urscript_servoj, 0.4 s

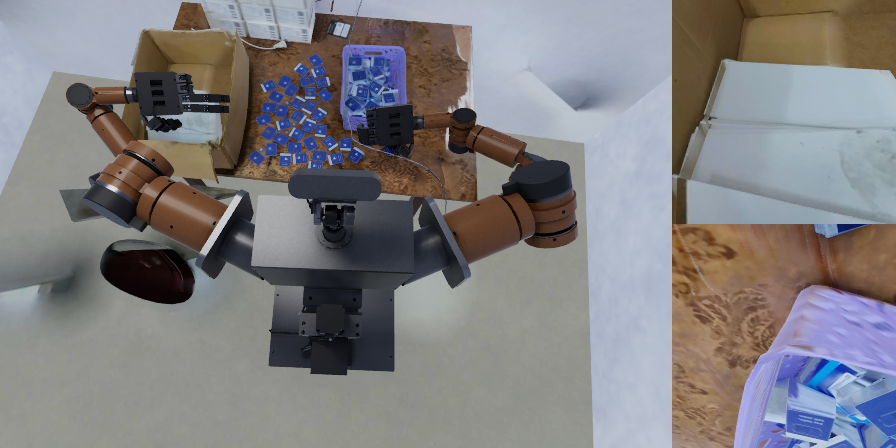R joints 131 -66 35 62 -32 42 -148, 428 -135 95, 44 4 -90, -40 -89 -23, 70, tips -95 -68 153, -117 -141 153, -93 -161 152, -37 -90 44, -18 -109 36. L joints -84 -57 -157 75 -118 -122 -76, 429 515 202, 29 1 -96, 64 -75 18, 151, tips -94 46 167, -183 208 115, -159 232 111, -37 91 43, -18 109 35. Camera -292 -12 1364, 28 1 -96, 4 -100 0
servoj([2.2858, -1.1604, 0.6036, 1.0878, -0.5508, 0.7303, -2.5865]) # right
rq_move(135) # right
set_thumb([-0.095, -0.068, 0.153]) # right
set_index([-0.117, -0.141, 0.153]) # right
set_middle([-0.093, -0.161, 0.152]) # right
set_ring([-0.037, -0.090, 0.044]) # right
set_little([-0.018, -0.109, 0.036]) # right
servoj([-1.4713, -0.9876, -2.7452, 1.3052, -2.0593, -2.1286, -1.3322]) # left
rq_move(0) # left
set_thumb([-0.094, 0.046, 0.167]) # left
set_index([-0.183, 0.208, 0.115]) # left
set_middle([-0.159, 0.232, 0.111]) # left
set_ring([-0.037, 0.091, 0.043]) # left
set_little([-0.018, 0.109, 0.035]) # left

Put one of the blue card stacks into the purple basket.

servoj([2.3202, -1.1415, 0.5552, 0.9977, -0.5407, 0.8868, -2.7005]) # right
rq_move(136) # right
set_thumb([-0.095, -0.069, 0.153]) # right
set_ring([-0.037, -0.090, 0.043]) # right
set_little([-0.019, -0.109, 0.036]) # right
set_index([-0.183, 0.208, 0.116]) # left
set_middle([-0.159, 0.231, 0.111]) # left
set_little([-0.019, 0.109, 0.035]) # left
